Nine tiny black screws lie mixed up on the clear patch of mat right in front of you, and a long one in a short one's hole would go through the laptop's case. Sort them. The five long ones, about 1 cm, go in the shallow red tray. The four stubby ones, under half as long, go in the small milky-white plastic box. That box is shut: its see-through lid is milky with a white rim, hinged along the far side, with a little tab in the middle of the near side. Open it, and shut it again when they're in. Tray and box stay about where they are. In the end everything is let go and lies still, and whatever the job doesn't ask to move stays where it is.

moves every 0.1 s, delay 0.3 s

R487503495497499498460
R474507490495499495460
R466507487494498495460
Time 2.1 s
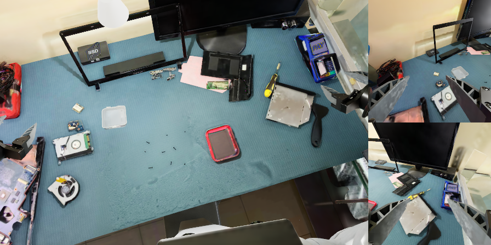C573 R598665329459557571587500549078e630586218 L399665299517557580597503477079e415623174

R465507487494498495470
R465507488494498495483
R464507487494497495494
R465507487494497495500
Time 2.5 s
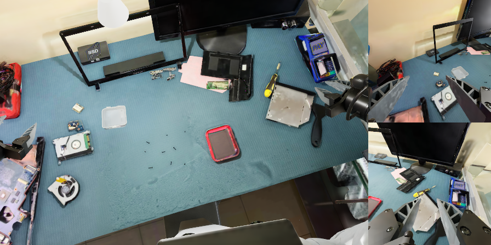C573 R589668326463565566587498550027e630586219 L399665299517557580597503477079e415623174

R464507487494497496500
R464507487494497496500
R464507487494497495500
R463506488494497496500
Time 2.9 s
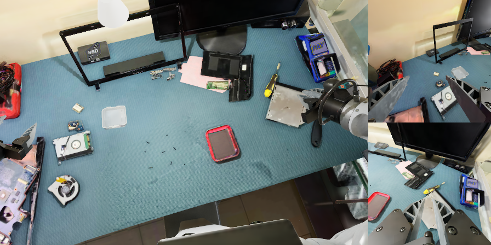C573 R576671321468574559585496552016e631587224 L399665299517557580597503477079e415623174

R462506488494496496500
R463506488494496495500
R462506488494496496500
R461506488494496496500
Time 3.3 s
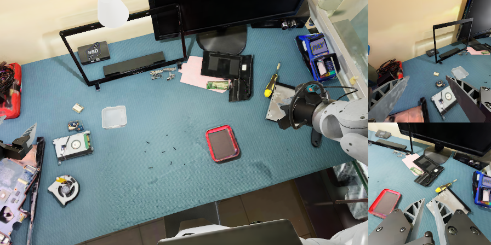C573 R563675316472581551584495554015e631589234 L399665299517557580597503477079e415623174

R462506487494496496500
R462506487494495496500
R463506488494496496500
R463507489494496496500
